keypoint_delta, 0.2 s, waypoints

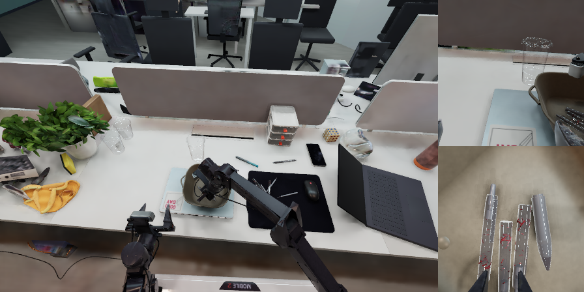R -36 798 423, -24 94 24, 71 0 71, 23. L -225 694 303, 4 4 100, 100 -7 -4, 86. Camera 859, 0 75 66, 100 -1 0

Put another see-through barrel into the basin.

R517464505497500498504500504 L500500500
